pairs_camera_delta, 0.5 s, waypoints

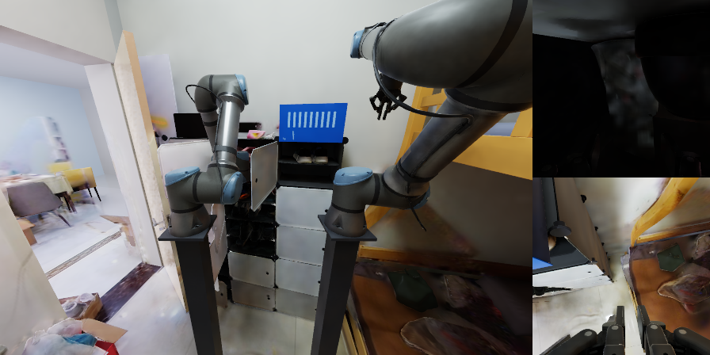R 523 -274 738, 13 80 58, 93 11 -36, 16. L 27 -82 1210, 61 -27 74, -79 -18 58, 64. Camera 387, 0 -95 -30

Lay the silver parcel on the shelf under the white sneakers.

R: rotation rx=+0.0 ry=+0.1 rz=+0.0 grip=-1 | L: position x=+33 y=-17 z=+58 rotation rx=+0.0 ry=-0.1 rz=+0.0 grip=+1
